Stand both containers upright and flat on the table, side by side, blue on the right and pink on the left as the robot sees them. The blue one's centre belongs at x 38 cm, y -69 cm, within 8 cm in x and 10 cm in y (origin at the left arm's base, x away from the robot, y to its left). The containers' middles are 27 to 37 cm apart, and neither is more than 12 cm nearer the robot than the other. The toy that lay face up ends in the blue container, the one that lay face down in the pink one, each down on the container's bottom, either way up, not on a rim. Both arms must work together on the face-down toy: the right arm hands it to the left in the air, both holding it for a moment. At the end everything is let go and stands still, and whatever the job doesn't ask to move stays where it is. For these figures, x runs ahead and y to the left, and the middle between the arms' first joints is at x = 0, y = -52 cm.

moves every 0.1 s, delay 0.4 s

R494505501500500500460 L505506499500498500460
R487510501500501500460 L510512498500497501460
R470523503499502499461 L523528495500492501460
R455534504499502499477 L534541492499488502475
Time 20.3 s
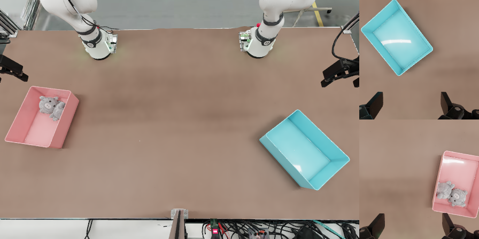C570 R362621329503600504400503496086e362566446 L619620321505600499400505505086e625567439

R441546507499503499494 L545555490499484503491
R433552511498504499500 L551564490499481504500
R431555513498504499500 L553568491499480505500
R431556514498504498500 L552568491499479505500
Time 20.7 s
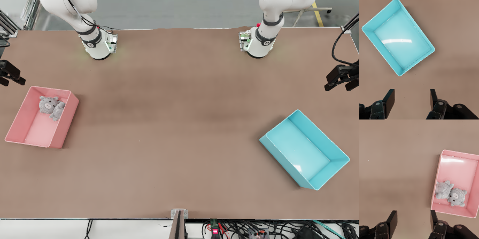C570 R358625329504600504400504497050e362566446 L623624320505600499400505502051e626567438

R432555514498504498500 L551567491499479505500
R433555511498504498500 L550566490499479505500
R434556508498504498500 L550566489498479505500
R435557505498504498500 L551566488498479504500
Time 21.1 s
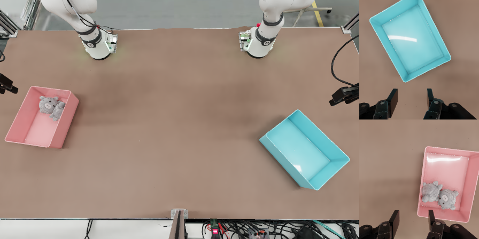C570 R337641331505600503400505502046e359566446 L639643316503600499401503485046e628568435

R434558504498504497500 L550566487498479504500
R434558503498504497500 L548566487499480504500
R434558502498504497500 L540563488499483504500
R435559501499504498500 L533560489499485503500
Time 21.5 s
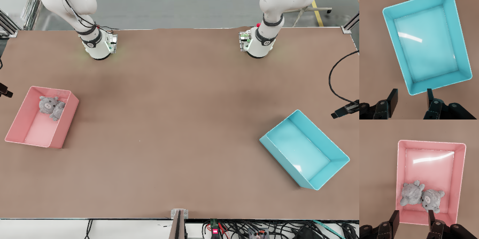C570 R314658336506600502400506507046e356566444 L656664313499600498406499465046e632571428

R445557499499503498500 L520546490499489502500
R454554496499503499500 L510533492499493502500
R470543493 L503515493499495501500
R482532491 L501503494499497501500
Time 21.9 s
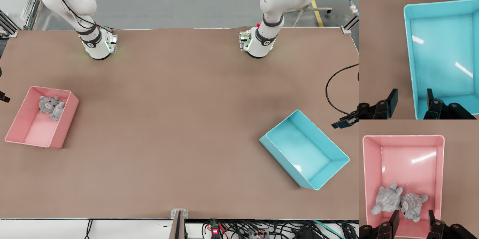C570 R293676339508600500401508511046e351569434 L671684310497600497414496449046e637576419

R492516491 L500496495499497501500
R497504491 L500494495499498501500
R498497492 L500495496
R499495492 L500496497
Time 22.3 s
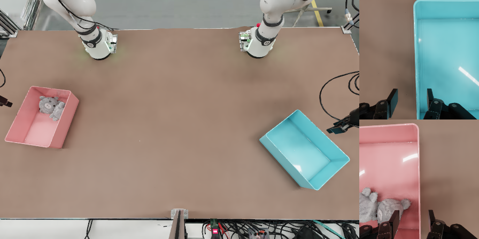C570 R280693341509600500401508515046e346574424 L675697309496600498417495444046e640580412

R499496493 L500497498
R500497495 L500498499
R500499498
hold
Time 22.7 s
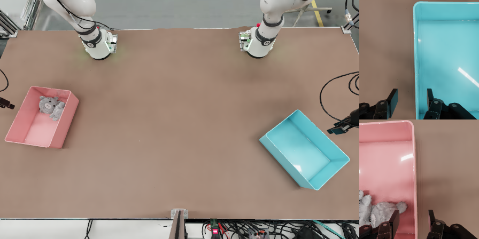C570 R279697340508600501401508515046e344576421 L675696308496600497418495444046e640580412

hold
hold
hold
hold
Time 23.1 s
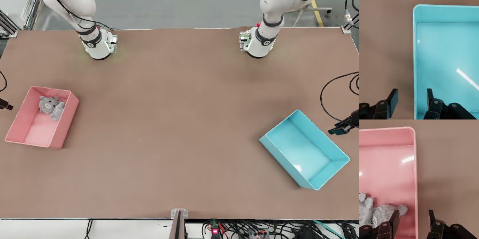C570 R279696339509600499401509514046e344576421 L675695307495600496418494443046e640580412

hold
R501506500 L499505499
R502511500 L499510499
R503522499 L499522498
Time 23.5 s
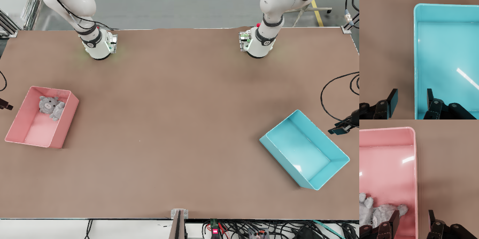C570 R278696339509600499401509515046e344576421 L675695308495600497418494442046e640580412

R503531497 L498532497
R504539497 L498540495
R505543498 L498545494
R505543499 L497545495
R505541499 L497542496
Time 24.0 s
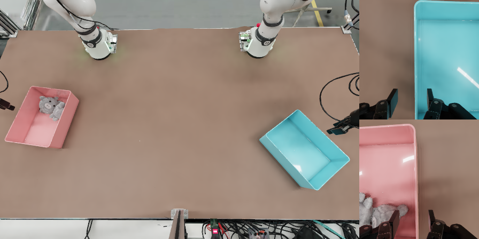C570 R279699339510600499402510515046e344577419 L674698308495600498419494442046e640581411

R504531499 L498533497
R503523500 L498524498497501499500
R502511500 L499512498497501499500
R502504500 L499505499497501499500
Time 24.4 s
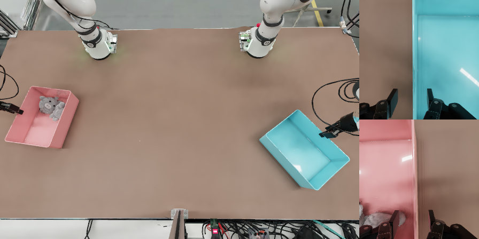C570 R280711338510600500402510515046e343581414 L674710307494600498419495442046e641585406

R502499499
R502498499
R502498499498500500460 L498500500498502500460
R502498499498500500460 L498500501498502500460
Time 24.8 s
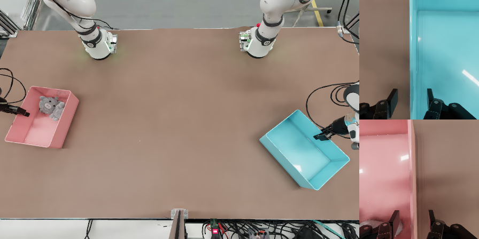C570 R280719338510600500402509515046e341584410 L674718307495600498419495441046e642588402

R502498500499500500460 L498500502498502500460
R503498501499500500471 L499500503499502500469
R503498502499500500488 L499499504499501500484
R502498503500500500494 L500498503500501500494
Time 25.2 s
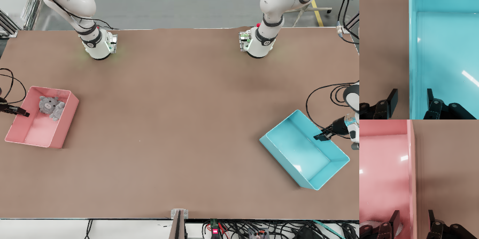C570 R280719338510600500402509515037e341584410 L674718306495600497419494441039e642588402

R502497503 L500497503
R502497503 L500497502
R502497502 L500497502
R501498502 L499497502
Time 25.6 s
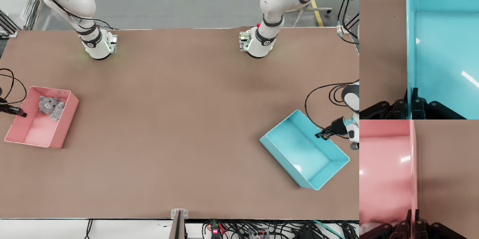C570 R280719337509600499401509514004e341584410 L673719306495600496419494442004e642588402

R501498501 L499497501
R501498500 L499497500
R500498499 L500497499
R500498499 L500497498
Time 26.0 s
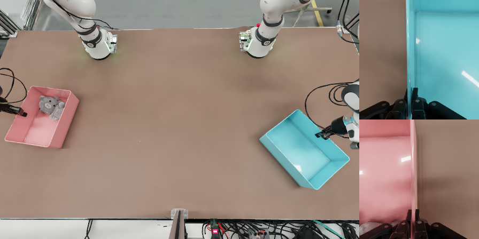C570 R281719338509600499402510515004e341584410 L674719306495600496418494443004e642588403

R500498499 L500498498
R500498499 L500498499
hold
hold
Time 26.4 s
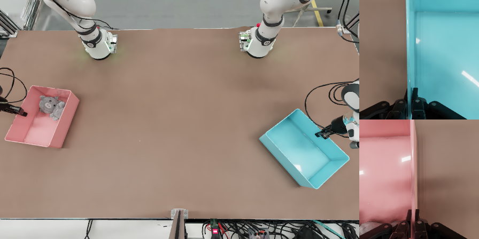C570 R281719338510600499402510515004e341584411 L673718307495600496418494443004e642588403

hold
R500498500 L500494499
R500496500 L500487499
R499492500 L500471499
R499488500 L500457498
R502483501 L501439498
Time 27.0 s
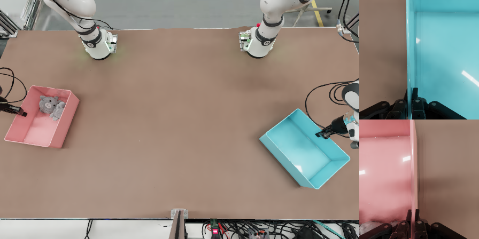C570 R281719338510600499402510515004e341583411 L673718307495600496418494443004e642587403

R506481502 L502427498
R520482504 L503424500
R535485507 L503425502
R557490511501500501497 L500439506500500497497
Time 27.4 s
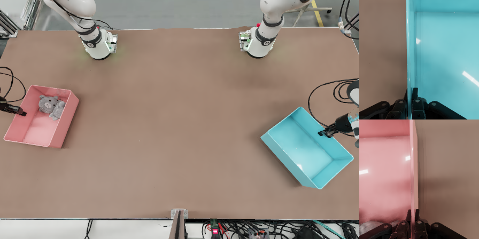C570 R282717338510599499402510514004e342583412 L673710307494600496418493443004e641585407

R573494515 L496453509501501497497
R585497517 L489472513501502497497
R590498518499499502497 L482486516501503497497
R592499518 L476498520501504497497
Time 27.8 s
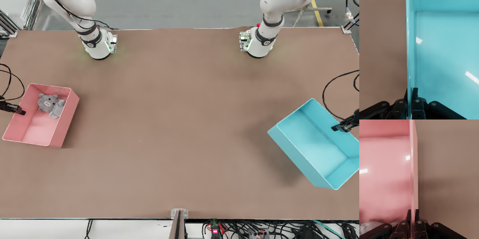C570 R287711338511599499401511513004e344579416 L671687307492600496417491445004e639578415

R591498518498499502497 L472503524501505497497
R589498518498500502497 L471503526500506497497
R588498517497500502497 L472502525499506497497
R587497516497500502497 L474500524498506497497
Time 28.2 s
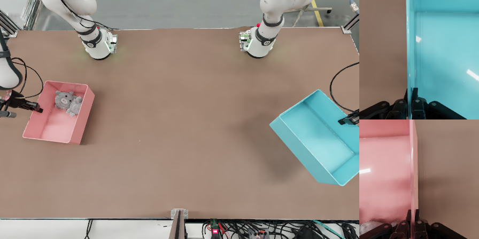C570 R313711341511599501401511511004e352573424 L667676311493600496415491447004e637573423

R587497515497500502497 L475500524498507497497
R587497514497500502497 L475500524498507497497
R586498512497500501497 L475500523497507497497
R586498511497500501497 L475500522497508497497
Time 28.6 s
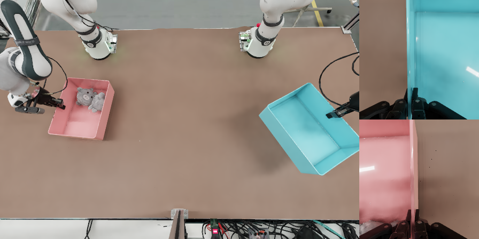C570 R342711345511599502401511509004e359569433 L657677318492600499412492453004e634570429

R586498510 L475500522497508497497
R587498509497500501497 L475499522497508497497
R587498508 L474499521497508497497
R588499508497499501497 L474499521497508497497
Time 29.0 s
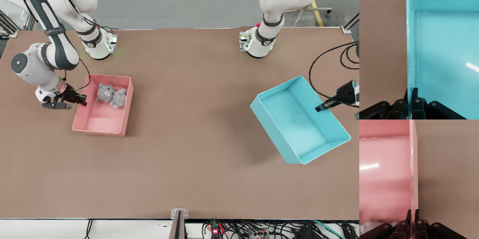C570 R371711350510599502401510507004e364567439 L647677326492600500409492458004e631568436

R589499506 L474499521497507498497
R590500503 L475498520496507498497
R593502500498500499497 L475498520496507498497
R595505498 L474497520496508498497
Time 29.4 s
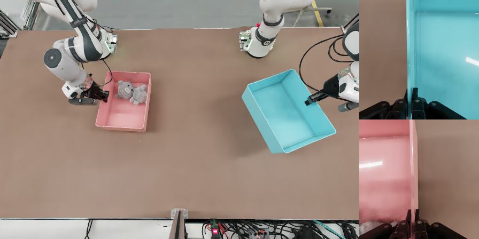C570 R398710355509600502401509505004e369567440 L638677334492600501406493465004e628566444

R596508498499500499497 L472497520496508499497
R598510498 L472497519496508499497
R599511499500500499497 L471497518496507499497
R600510500501499499497 L471497518496507500497
